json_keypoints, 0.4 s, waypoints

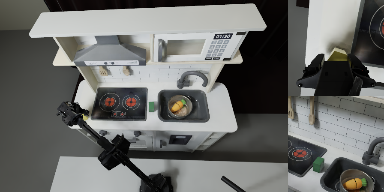R 310 341 96, 25 3 -97, 9 -100 0, 46. Camera 0 0 775, 50 5 -86, -1 -100 -7
{"arm": {"points": [279.4, 338.0, 212.5, 306.5, 374.0, 96.5, 312.6, 308.7, 96.3]}}

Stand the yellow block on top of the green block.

{"arm": {"points": [278.8, 338.1, 204.6, 308.1, 351.9, 88.6, 310.0, 332.0, 88.4]}}
